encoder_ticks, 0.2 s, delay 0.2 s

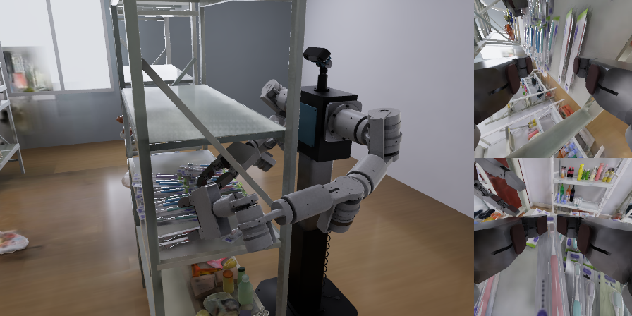R joints 131 -109 14 99 -20 -93 -123, 584 88 127, 85 31 -43, 34 -94 -2, 21. L joints 10 59 -18 -22 48 -88 0, 682 271 107, 16 -83 -53, -11 52 -85, 101. Camera 892 1350 733, -32 -88 -34, -94 34 0
3541,809,2205,3178,1825,988,652,21,2162,2716,1838,1800,2593,1044,2048,101

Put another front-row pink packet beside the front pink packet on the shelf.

3545,812,2186,3160,1900,1107,615,20,2162,2714,1838,1799,2594,1047,2045,101
